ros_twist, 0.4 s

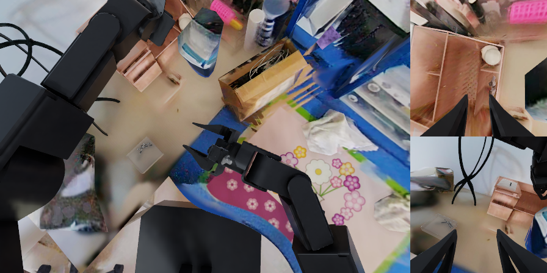R 454 -19 159, 38 91 -16, 92 -35 20, 51. L 743 87 156, 58 -3 -81, -49 -81 -32, 27. Camera 380 -85 630, 16 8 -98, 7 -100 -7

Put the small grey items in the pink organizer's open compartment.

right_twist: {linear: {x: 0.000, y: 0.000, z: 0.000}, angular: {x: 0.00, y: 0.00, z: 0.00}}
right_gripper: {position: 0.052}
left_twist: {linear: {x: 0.001, y: 0.006, z: 0.002}, angular: {x: 0.00, y: 0.00, z: 0.00}}
left_gripper: {position: 0.026}
